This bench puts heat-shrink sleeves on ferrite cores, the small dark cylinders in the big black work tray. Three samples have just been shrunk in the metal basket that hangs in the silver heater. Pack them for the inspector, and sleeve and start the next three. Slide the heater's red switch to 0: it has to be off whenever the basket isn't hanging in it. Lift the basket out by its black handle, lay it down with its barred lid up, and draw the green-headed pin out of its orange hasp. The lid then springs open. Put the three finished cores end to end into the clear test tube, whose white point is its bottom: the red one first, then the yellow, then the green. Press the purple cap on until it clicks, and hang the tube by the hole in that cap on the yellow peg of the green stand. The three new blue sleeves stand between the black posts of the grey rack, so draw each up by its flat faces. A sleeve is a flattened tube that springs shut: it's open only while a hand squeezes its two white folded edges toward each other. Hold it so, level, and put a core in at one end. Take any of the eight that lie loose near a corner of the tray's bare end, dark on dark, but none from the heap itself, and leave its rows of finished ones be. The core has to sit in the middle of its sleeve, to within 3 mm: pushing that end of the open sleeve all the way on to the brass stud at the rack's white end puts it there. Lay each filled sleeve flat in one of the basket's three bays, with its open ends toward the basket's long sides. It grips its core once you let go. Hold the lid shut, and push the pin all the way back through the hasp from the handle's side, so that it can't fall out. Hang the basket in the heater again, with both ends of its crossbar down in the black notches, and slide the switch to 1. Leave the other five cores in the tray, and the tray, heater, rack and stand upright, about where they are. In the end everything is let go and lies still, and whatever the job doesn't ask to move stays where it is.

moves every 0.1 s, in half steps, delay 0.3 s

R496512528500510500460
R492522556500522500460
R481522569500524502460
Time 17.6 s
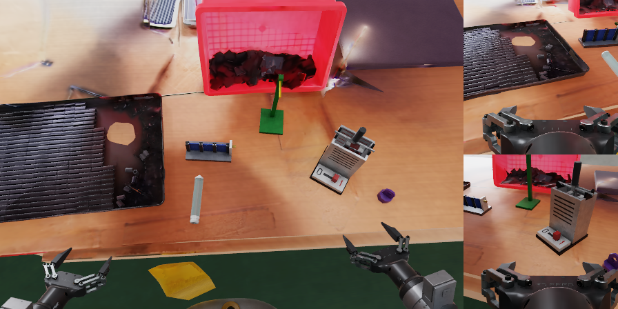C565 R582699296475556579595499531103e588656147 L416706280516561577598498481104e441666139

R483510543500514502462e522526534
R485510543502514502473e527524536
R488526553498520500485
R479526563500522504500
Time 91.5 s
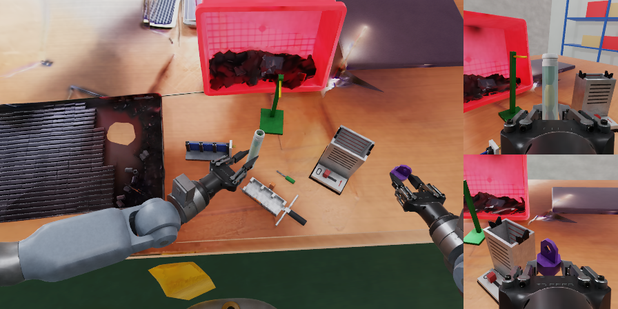C565 R607687328489551585599501512037e638599191 L517688340572522566569493428025e384642256

R467460508500492502490e498490500 L512500523513496493490
R465464511502492502490e500490506 L501506510
R455466511498490502490 L498500504
R441452516498488502490
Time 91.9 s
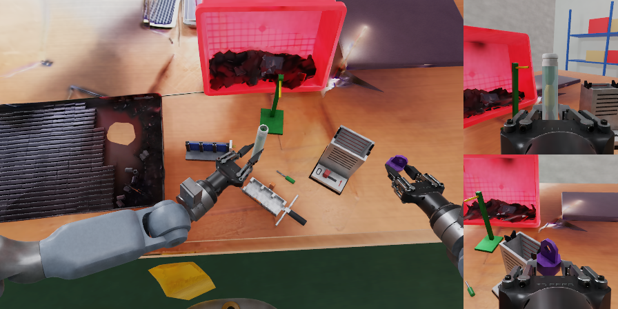C565 R600677330485552584599502517037e638599189 L520687345570510571571497430025e389648258

R461466509500492502490
R459468511500492502490
R449468514498490502490
R434454519500486502490
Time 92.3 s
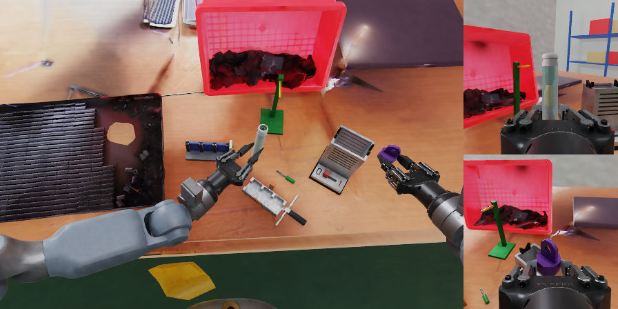C565 R592670332479552583597503523037e638599191 L520688346570509571572497430025e389649258

R459472511500490502490
R459472511500490502490
R449470514498490502490
R438456521500488502490
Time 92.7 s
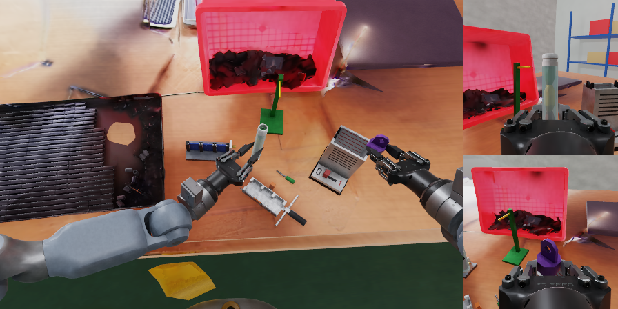C565 R582663335473552581596505529037e639602194 L520687346570509571572497430025e389649258

R461474511500492500490
R461474511500492502490
R449470514498488502490e505506540
R436456521500486502490e506510555
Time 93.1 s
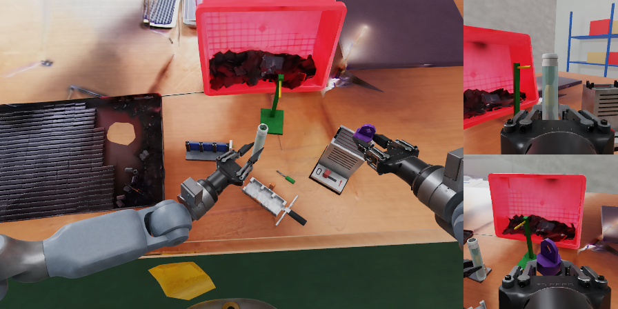C565 R572656338466553578593506536037e641605201 L520687346570509571572497430025e389649258

R465478511498492502490
R463482511498492502490
R449478514496490502490
R432464521498486502490
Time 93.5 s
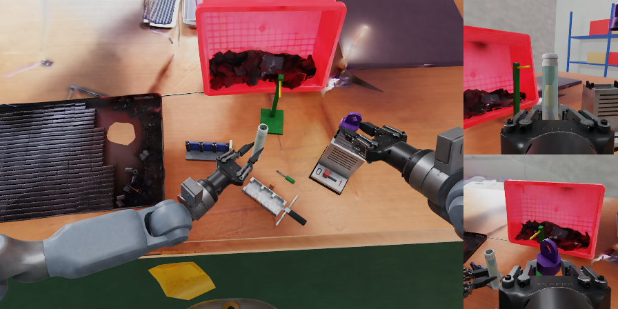C565 R562650341460553575590508543037e642607209 L520687346570509571572497430025e389649258

R461476513500490502490
R461486515500490502490
R446492520498488502490
R428490523500486502490
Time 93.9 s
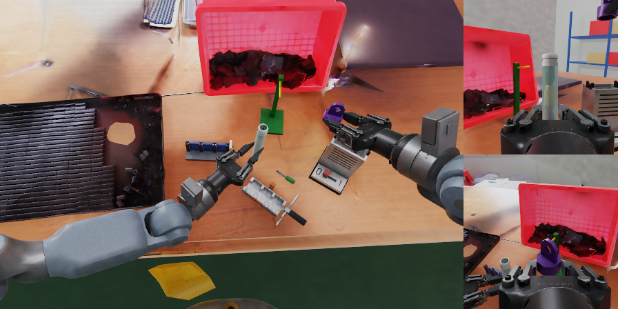C565 R552646344454554571587510549037e642611220 L520687346570509571572497430025e389649258

R461494515500492502490
R465518509498492502490
R459538515498492500490
R449550512496490502490
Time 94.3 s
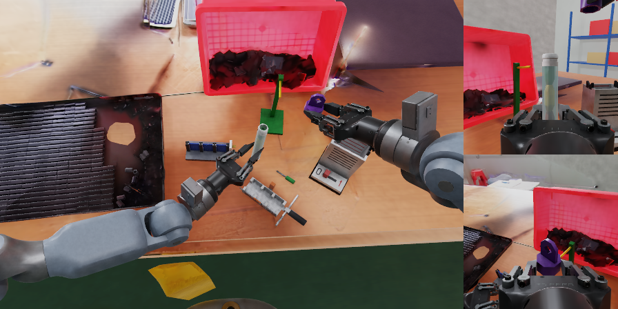C565 R542645347448554567583511555037e641613229 L520687346570509571572497430025e389649258

R471534508498494502490
R488532505
R490536503500496500490
R488540501
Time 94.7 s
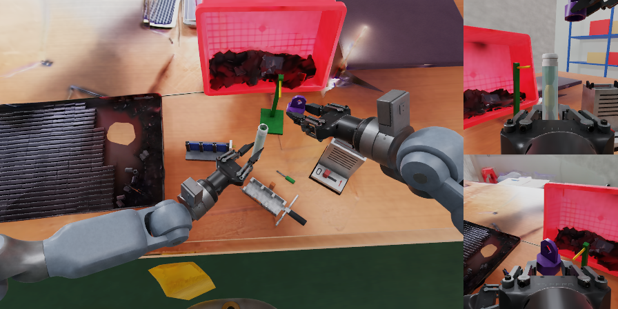C565 R534651349444554563579513560037e639616236 L520687346570509571572497430025e389649258

R492532503
R492526501
R494522500
R496518500498498500490
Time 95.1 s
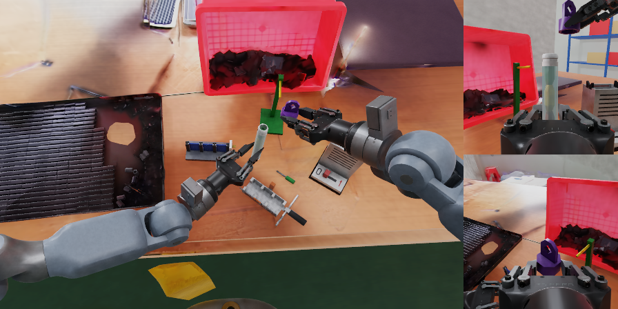C565 R532657350443553562578512561037e639618238 L520687346570509571572497430025e389649258

R496516500
R498516502
R496516500
R496514500
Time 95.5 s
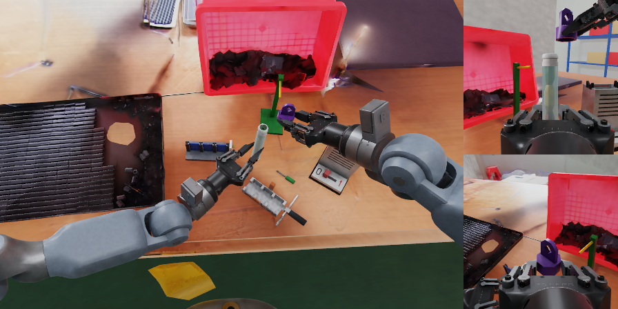C565 R531660351442553562578513562037e638619239 L520687346570509571572497430025e389649258

R498510500
R500508500e500490502
R500506500e500488502
hold
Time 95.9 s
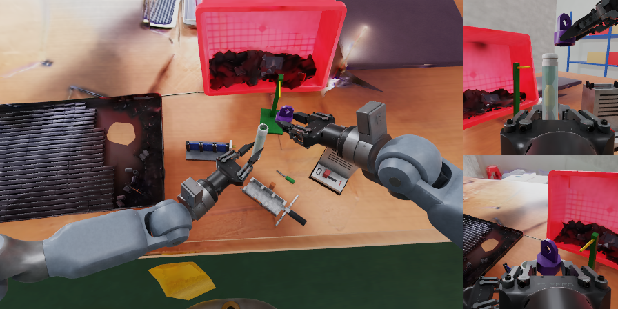C565 R530662351442553562578513562037e638619240 L520687346570509571572497430025e389649258

hold
hold
hold
hold
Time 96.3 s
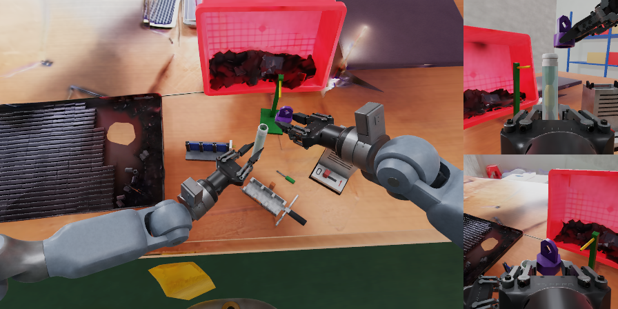C565 R530662351442553562578513562037e638618240 L520687346570509571572497430025e389649258

hold
hold
hold
R482500497
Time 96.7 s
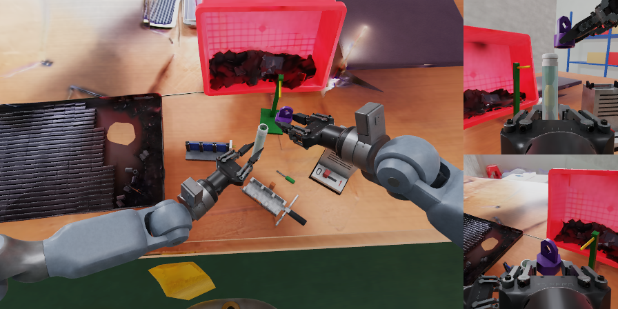C565 R530662351442554561578513562037e638618240 L520687346570509571572497430025e389649258

R464502495
R449502490
R451504490
R468502494
R477506492
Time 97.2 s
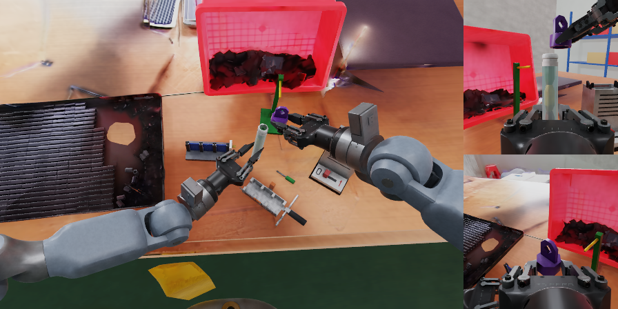C565 R526663351443554562578513561037e637619243 L520687346570509571572497430025e389649258

R478512494
R481512493
R490506495
hold
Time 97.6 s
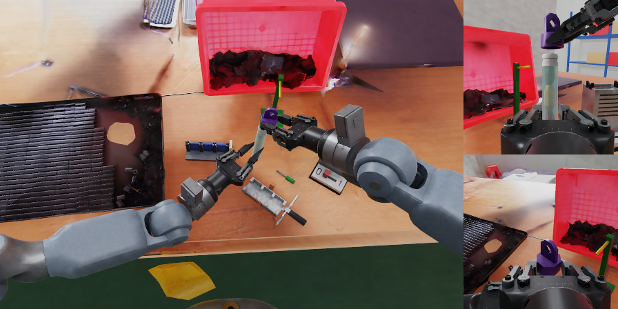C565 R520664350443554562578513561037e635620247 L520687346570509571572497430025e389649258

R496508498
R496516496
R496514496e500492502
R496512498e500490502
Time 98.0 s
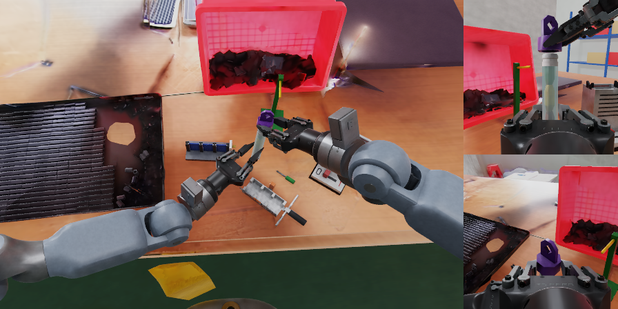C565 R519665349442554561578513562037e635621248 L520687346570509571572497430025e389649258

R498508500
R500510498
R500514498
R498518496
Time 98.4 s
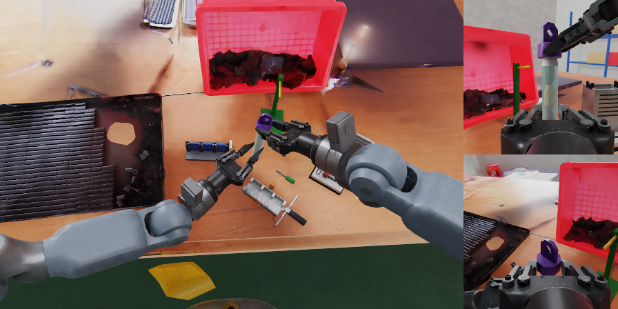C565 R519667349442554561578513562037e635620248 L520687346570509571572497430025e389649258

R500518496
R500514496
R500508500
hold
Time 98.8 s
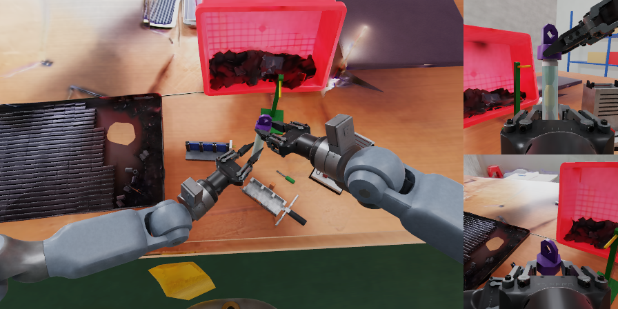C565 R518669348442553562578513562037e635620248 L520688346570509571572497430025e389649258

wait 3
L500500500500500500514
L500500500500500500512
L500500500500500500510
R498494500
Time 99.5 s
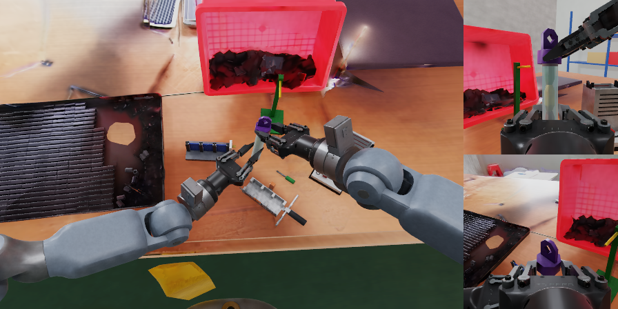C565 R518670349442554561578513562037e635620248 L520688346570509571572497430025e389649258

R498492500
R498494500
R498496500
L477502480498502504500
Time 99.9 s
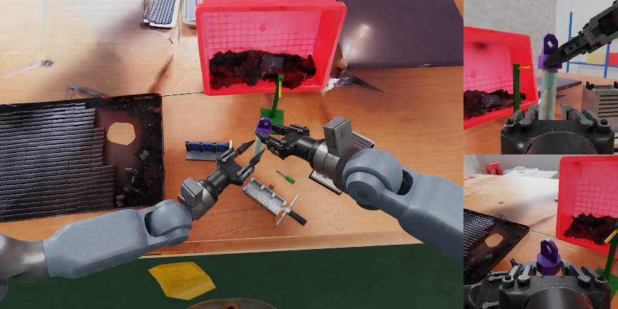C565 R519671348442554561578513562037e635620248 L520687346570509571572497430035e389649258

L455500460498502506500
L459500465
L473506480495510514500
L470514494490518523500
